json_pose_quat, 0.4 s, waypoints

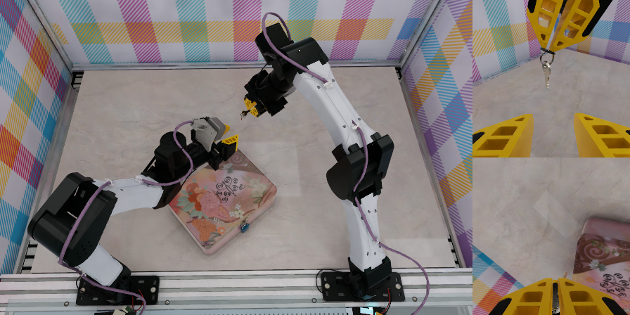R 399 -38 220, 14 42 -90, -71 -59 -39, 4. L 349 19 177, 63 -77 -12, -77 -63 1, 32. Camera -155 4 943, 49 0 -87, -1 -100 -1
{"right": {"position": [0.399, -0.038, 0.220], "rotation": [0.226, -0.891, 0.394, 0.019], "gripper": 0.004}, "left": {"position": [0.349, 0.019, 0.177], "rotation": [0.288, 0.676, -0.318, 0.599], "gripper": 0.032}}

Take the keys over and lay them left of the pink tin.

{"right": {"position": [0.397, -0.038, 0.225], "rotation": [0.235, -0.890, 0.391, 0.014], "gripper": 0.000}, "left": {"position": [0.365, 0.004, 0.185], "rotation": [0.289, 0.675, -0.315, 0.601]}}
